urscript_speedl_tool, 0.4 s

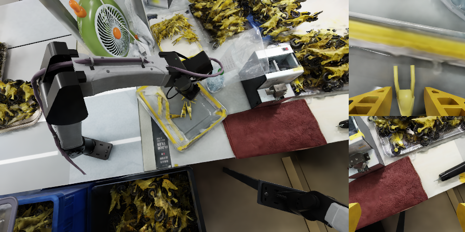R 479 237 93, 12 88 45, 97 -1 -23, 94. L 29 524 257, 20 95 24, 75 1 -66, 30. Camera 540, -7 96 26, 100 7 0

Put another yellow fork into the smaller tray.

speedl(in_tool([0.000, 0.000, 0.000, 0.00, 0.00, 0.00]), a=5) # right
rq_move(0) # right
speedl(in_tool([0.002, 0.000, 0.000, 0.00, -0.03, 0.01]), a=5) # left
rq_move(255) # left
